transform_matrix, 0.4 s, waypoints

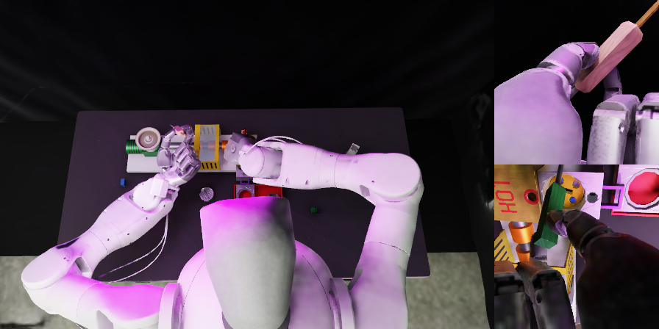R 467 13 135, 31 -24 -92, -71 -70 -6, 9, tips -43 -87 195, -46 -108 198, -28 -77 98, -6 -78 91, 12 -85 82. L 468 185 338, 41 -5 91, 30 -93 -19, 13, tips -43 86 192, -44 107 193, -26 79 99, -6 81 93, 13 87 83. Camera 22 17 1262, 35 -1 -94, -3 -100 0
right matrix: 0.632 -0.709 0.311 0.467 -0.669 -0.703 -0.242 0.013 0.391 -0.055 -0.919 0.135; gripper: 0.009; thumb: -0.043 -0.087 0.195; index: -0.046 -0.108 0.198; middle: -0.028 -0.077 0.098; ring: -0.006 -0.078 0.091; little: 0.012 -0.085 0.082
left matrix: -0.862 0.303 0.405 0.468 -0.354 -0.934 -0.053 0.185 0.362 -0.189 0.913 0.338; gripper: 0.013; thumb: -0.043 0.086 0.192; index: -0.044 0.107 0.193; middle: -0.026 0.079 0.099; ring: -0.006 0.081 0.093; little: 0.013 0.087 0.083

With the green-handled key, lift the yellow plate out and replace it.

right matrix: 0.475 -0.843 0.252 0.466 -0.789 -0.535 -0.302 0.013 0.389 -0.056 -0.919 0.135; gripper: 0.000; index: -0.045 -0.108 0.198
left matrix: -0.867 0.302 0.397 0.467 -0.353 -0.933 -0.062 0.185 0.352 -0.194 0.916 0.338; gripper: 0.000; thumb: -0.043 0.086 0.193
